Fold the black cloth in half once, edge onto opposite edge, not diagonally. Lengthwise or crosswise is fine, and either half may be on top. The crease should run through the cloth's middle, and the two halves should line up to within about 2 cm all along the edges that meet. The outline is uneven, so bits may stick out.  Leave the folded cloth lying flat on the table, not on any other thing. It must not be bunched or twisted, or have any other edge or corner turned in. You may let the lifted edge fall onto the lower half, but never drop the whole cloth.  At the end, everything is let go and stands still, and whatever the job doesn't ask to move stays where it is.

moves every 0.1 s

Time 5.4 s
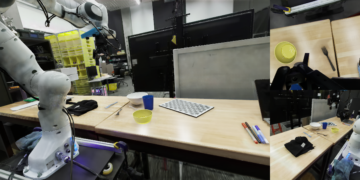C513 R450503450491597476420507559089e390436366

R492510508504500504495
R483521516507500507495
R470536529513499513487
R461548537516499516491
R455554541519498519484
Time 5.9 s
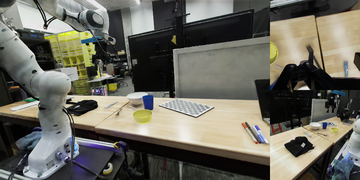C513 R442513458479597487420491559075e392435366

R453557542520498520492
R452556542520498520484
R453556542520499520492
R453555543520499520484
R453555543520499519492
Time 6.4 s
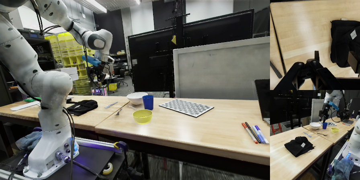C513 R424535475455588511426456551053e397434369

R459550540518499517487
R464546536516499515494
R473536529513499512491
R480528524510499510500
R490516516507500506500
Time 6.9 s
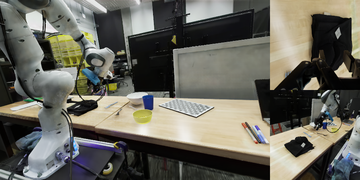C513 R411550485439576524436435542040e405432380

R496507511505500503500
R500501508503500501500
R501497507503500500500
R501496506
R500496506
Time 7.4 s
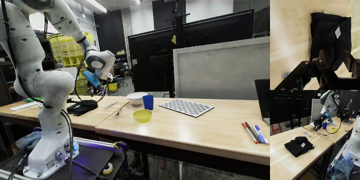C513 R410552486438574525437434540040e406432383

R500497505
R500498503
R500499502
hold
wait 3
R495515502503502503500
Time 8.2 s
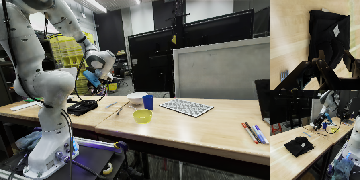C513 R410551488438574527437433539040e407432384

R490530504507503506500
R487546503509504508500
R486556501509504508500
R487560502508503508500
R487560503508503508500
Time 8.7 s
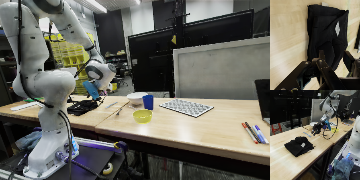C513 R405565490433562541448421533040e409433397

R487553505505501506500
R488546506503500504500
R490535508
R490525510
R488518510
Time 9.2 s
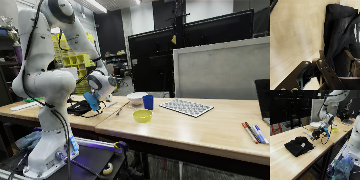C513 R401580491432558544450419531040e411437416

R487513509
R485509509
R485507508
R484505508
R484504508
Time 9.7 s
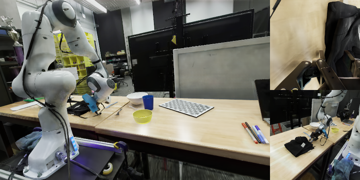C513 R398583495431558544451418530040e410439421

R485503507
R486503507
R487502506
R488503506
R491503504
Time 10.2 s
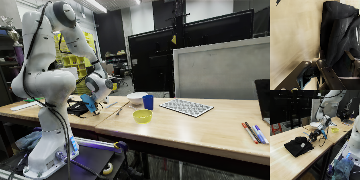C513 R394582497431557544451418530040e409439422

R494503502
R496503501
R496503500
R496503500
R496503500
R497503500
R498502500
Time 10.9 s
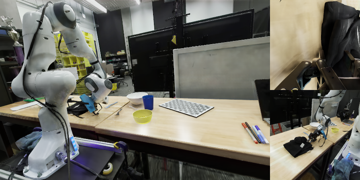C513 R392583497430557543451418530040e408440423

hold
hold
hold
hold
R501501500499500500460
R501501500499500500460
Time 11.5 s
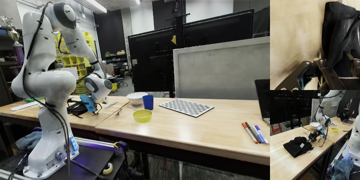C513 R392583497430557543451418530038e408440423

R501500500499500500463
R501499501500500500473
R500498500500500500483
R500498500500500500492
R500498500500500500493
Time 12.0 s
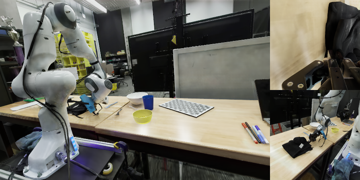C513 R392583498431558543451418530008e408440423

R500498500500500500493
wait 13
R500500498
R500500498
R500500498
R500501498
R503493497496500494493
R506485496492500488493
R508475495488500481493
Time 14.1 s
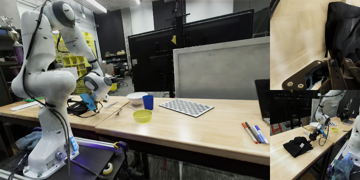C513 R395583497435565539445424535008e407438419

R506466495486500476493
R503461494485500473493
R500460493484501471493
R497463493483501470493
R496467493482502470493
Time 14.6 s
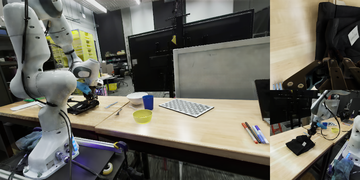C513 R398571497460589523424454545008e404433400

R494472495481502468493
R494475497479502467493e483499489
R490478501478503466493
R487479506477503466493
R484483511477503467493
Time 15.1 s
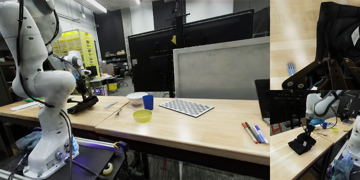C513 R393560496504600502414503551008e398432394

R480488516477503469493
R477497521477503472493
R475503524476503473493
R471508525476503474493
R468512525476502474493
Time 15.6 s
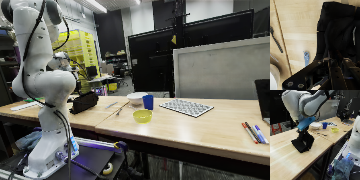C513 R387553500539591483424542549007e395435411

R466515525476502475493
R466517525477503475493
R466520524477503475493
R466522523477503475493
R466524522478503475493
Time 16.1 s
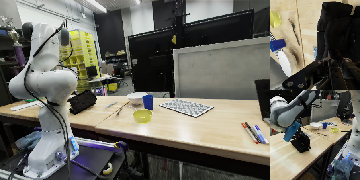C513 R376555508567565464445576536007e385455442

R466526521479503476493
R468526518481503479493
R470526515483503482493
R475522510485503487493
R480518507487503491493
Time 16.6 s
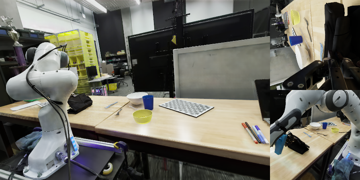C513 R368560515579543456465590526007e369481457

R486514503490503495493
R490511499491502498493
R493508497492501500493
R495507495492500500493
R496506493492500499493
